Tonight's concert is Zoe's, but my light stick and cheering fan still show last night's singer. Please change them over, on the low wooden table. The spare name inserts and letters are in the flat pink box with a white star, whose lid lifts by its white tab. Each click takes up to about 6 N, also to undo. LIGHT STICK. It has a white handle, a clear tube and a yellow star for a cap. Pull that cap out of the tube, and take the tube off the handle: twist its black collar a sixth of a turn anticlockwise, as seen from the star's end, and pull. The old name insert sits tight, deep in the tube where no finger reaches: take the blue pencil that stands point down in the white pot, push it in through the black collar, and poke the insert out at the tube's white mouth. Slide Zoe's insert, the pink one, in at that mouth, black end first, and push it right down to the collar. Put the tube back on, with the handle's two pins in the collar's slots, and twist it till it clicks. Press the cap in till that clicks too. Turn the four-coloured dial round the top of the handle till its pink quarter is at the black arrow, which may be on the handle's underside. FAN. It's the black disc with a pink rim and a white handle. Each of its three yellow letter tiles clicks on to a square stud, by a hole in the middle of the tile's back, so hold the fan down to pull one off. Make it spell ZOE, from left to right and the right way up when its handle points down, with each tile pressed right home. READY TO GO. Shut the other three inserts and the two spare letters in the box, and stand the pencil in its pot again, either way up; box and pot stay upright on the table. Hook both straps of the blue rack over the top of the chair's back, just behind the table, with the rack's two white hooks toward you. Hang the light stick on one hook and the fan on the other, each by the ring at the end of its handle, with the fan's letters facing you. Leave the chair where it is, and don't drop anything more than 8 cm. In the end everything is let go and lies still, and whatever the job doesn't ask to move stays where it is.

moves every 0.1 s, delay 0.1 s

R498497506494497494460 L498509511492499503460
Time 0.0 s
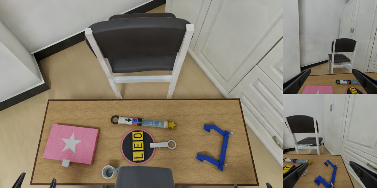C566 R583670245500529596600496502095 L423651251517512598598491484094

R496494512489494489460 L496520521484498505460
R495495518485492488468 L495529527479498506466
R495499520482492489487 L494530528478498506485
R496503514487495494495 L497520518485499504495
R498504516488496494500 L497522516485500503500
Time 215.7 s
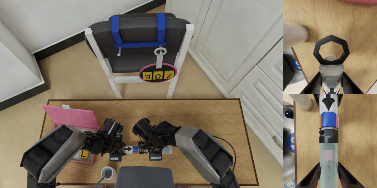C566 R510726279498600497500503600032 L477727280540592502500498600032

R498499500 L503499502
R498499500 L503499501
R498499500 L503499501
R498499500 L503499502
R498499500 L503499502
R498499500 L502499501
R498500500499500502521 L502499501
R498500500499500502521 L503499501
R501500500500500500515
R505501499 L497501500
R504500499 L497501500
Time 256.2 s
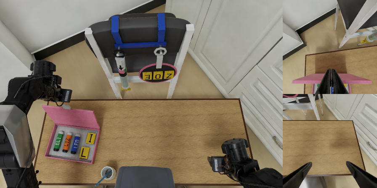C566 R571697268499594535600501500079 L417687329504595530599500487004

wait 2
L500509497
L499518493501500501500
L498517481
L498510472
L496500468498500501500
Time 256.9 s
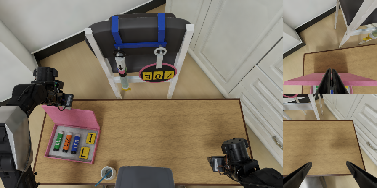C566 R571697268499594535600501500079 L417693326504595530599500487004

L496496464497500501500
L495499460493499501500
L495501458491499501500
L495504458492500501500
L495506458492500501500
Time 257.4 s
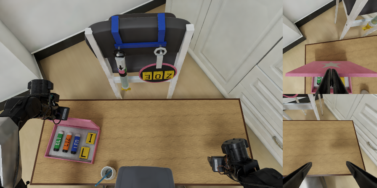C566 R571697268499594535600501500079 L414693308503598521599500487004

L496508460494500501500
L497510462496500501500
L497514461497500500500
L497517462
L496521463498499500500
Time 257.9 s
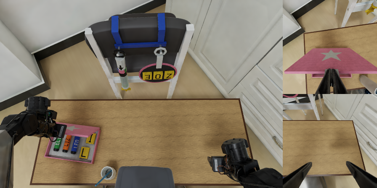C566 R571697268499594535600501500079 L412699294502599516599500487004

L497524464
L498515477
L499517478497500500500
L499523477
L500521476497500500500
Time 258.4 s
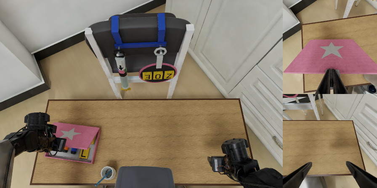C566 R571697268499594535600501500079 L410707283501599515599501488004

L500523475496500499500
L499529476497500500500
L499523478496499500500
L500526478495500499500
L500530480
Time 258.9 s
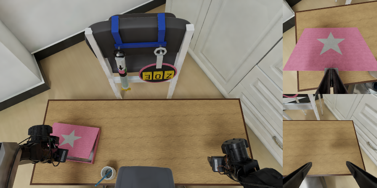C566 R571697268499594535600501500079 L410718275502599513599500488004

L501525480496500500500
L501524481496500500500
L500527486
L501527484
L501523485497500499500
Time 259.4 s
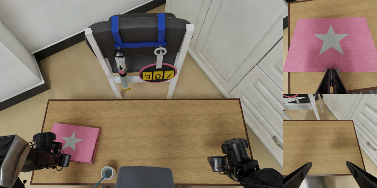C566 R571697268499594535600501500079 L409729271502599514599500487004

L500518490
L500515491499500500500
L500509493
L501504494499500500500
L501480495
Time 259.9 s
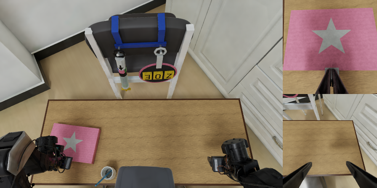C566 R571697268499594535600501500079 L409734270502599515599500487004

L500456496
L499460505503500501500
L498478514508500502500
L499495503
hold
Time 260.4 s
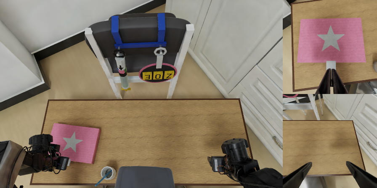C566 R571697268499594535600501500079 L409724268502599513599500487004

hold
hold
hold
hold
hold
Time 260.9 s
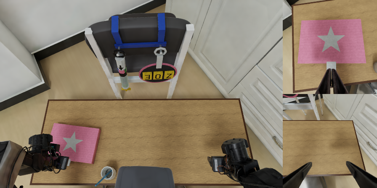C566 R571697268499594535600501500079 L409724269502599514599500487004

hold
hold
L513480501504499500540
L526461503509497500540
L535447506514499498540
L538445507516500497540
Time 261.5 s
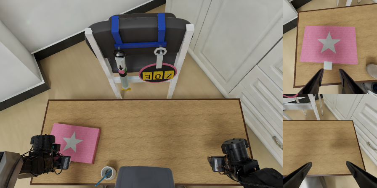C566 R571697268499594535600501500079 L414715269501598520600501493042

L533451504513497499532
L529457502509495500516
L519473504506498499500
L512487505504502499500
L503496503
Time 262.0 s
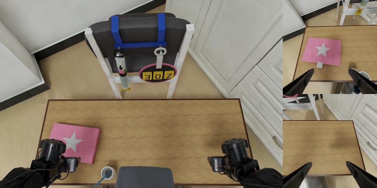C566 R571697268499594535600501500079 L426698268499594534600501500080

L502498503
L502498503
L502498503
L501498502
hold
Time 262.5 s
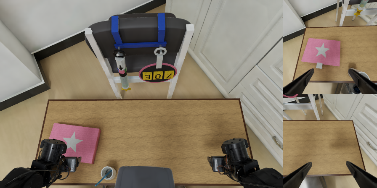C566 R571697268499594535600501500079 L426697269500594534600500500080

hold
hold
hold
hold
hold
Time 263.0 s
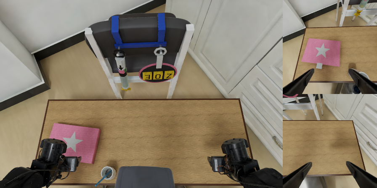C566 R571697268499594535600501500079 L426697269500594534600500500080

hold
hold
hold
hold
hold
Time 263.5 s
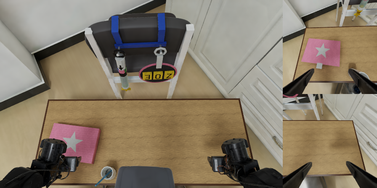C566 R571697268499594535600501500079 L426697269500594534600501500080

hold
hold
hold
hold
hold
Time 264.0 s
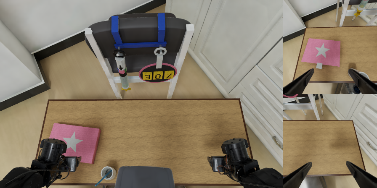C566 R571697268499594535600501500079 L426697269500594534600501500080

done
